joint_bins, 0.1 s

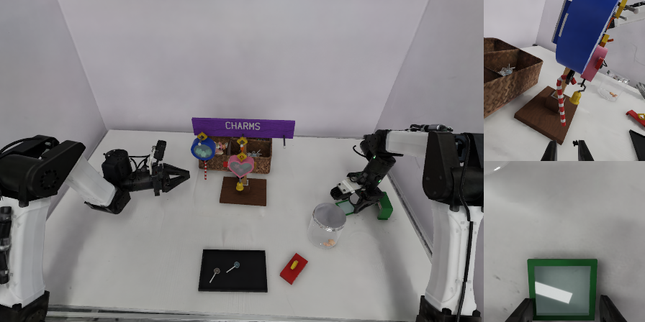R joints -1 128 95 -62 -14 -111, 398 -364 18, -9 24 -97, 94 34 0, 52. L joints -13 126 52 69 61 -16, 411 154 117, 27 -96 -4, -90 -27 34, 16. Camera -163 -11 691, 75 0 -67, 2 -100 2

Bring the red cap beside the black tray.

128 128 128 128 128 128 133 128 128 128 128 128 128 44
